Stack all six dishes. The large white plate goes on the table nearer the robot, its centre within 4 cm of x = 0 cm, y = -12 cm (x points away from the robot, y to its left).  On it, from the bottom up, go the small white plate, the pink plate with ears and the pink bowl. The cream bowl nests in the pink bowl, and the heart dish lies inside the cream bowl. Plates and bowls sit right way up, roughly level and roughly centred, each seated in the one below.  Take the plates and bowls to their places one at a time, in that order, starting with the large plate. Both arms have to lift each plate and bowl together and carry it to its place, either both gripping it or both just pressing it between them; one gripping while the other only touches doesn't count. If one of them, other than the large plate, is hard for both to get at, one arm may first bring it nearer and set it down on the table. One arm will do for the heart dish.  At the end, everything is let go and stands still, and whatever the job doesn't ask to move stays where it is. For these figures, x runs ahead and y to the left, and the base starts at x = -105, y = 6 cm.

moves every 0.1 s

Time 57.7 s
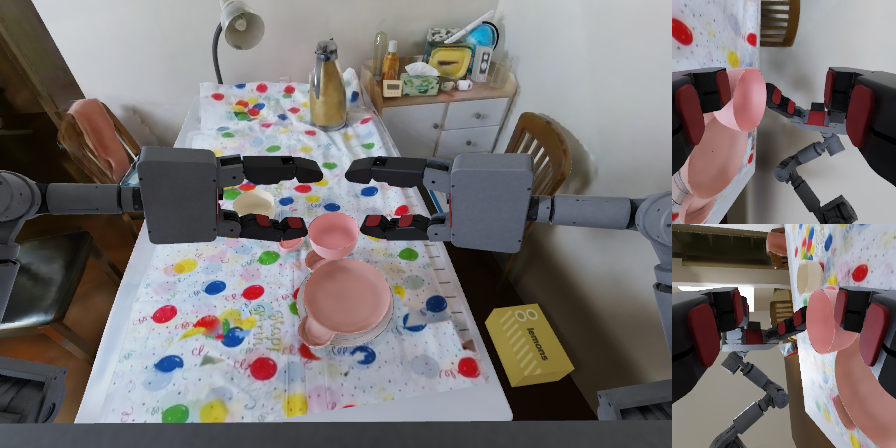C546 R512605367411525537524597492106e621622274 L485607369593525527525403505106e372616283 E500545

R506499443499496501500 L510499444498510500500
R506503449499496501500 L509502450499509500500
R505506454499496500500 L508506455499508499500
R503512469498497500500 L506511469498505499500
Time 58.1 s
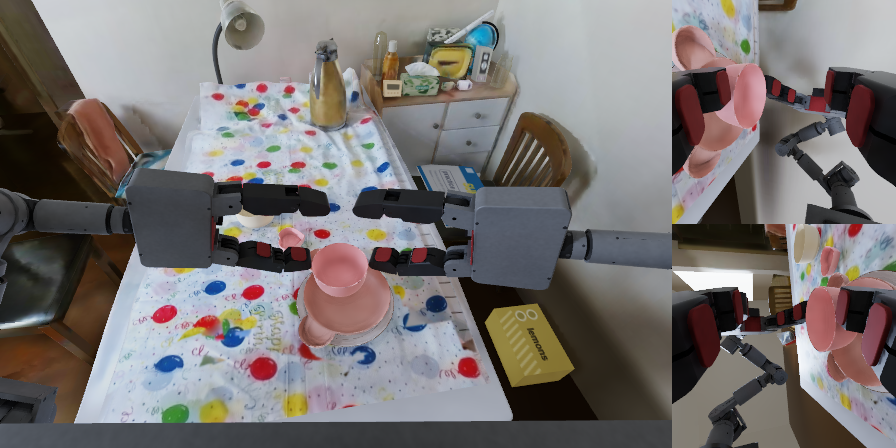C546 R514607348409525533524597494106e625626262 L488608350595525516525403502106e370618278 E500545

R502517482e496509480 L503516482499503500500
R501514491e494508485 L501514492
R500511497 L501510497
R499509499 L501509499
